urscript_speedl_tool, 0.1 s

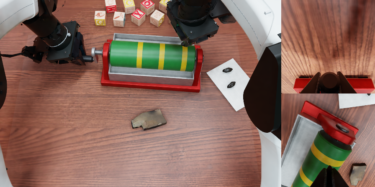R 102 562 388, 1 100 -2, 40 -2 -91, 6. L -154 676 413, 37 93 -1, 8 -2 100, 18. Camera 715, 0 91 42, 100 0 0

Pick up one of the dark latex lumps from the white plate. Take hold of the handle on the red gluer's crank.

speedl(in_tool([0.006, -0.010, 0.039, -0.02, 0.00, -0.01]), a=5) # right
rq_move(254) # right
speedl(in_tool([0.000, 0.000, 0.000, -0.04, 0.00, 0.02]), a=5) # left
rq_move(221) # left
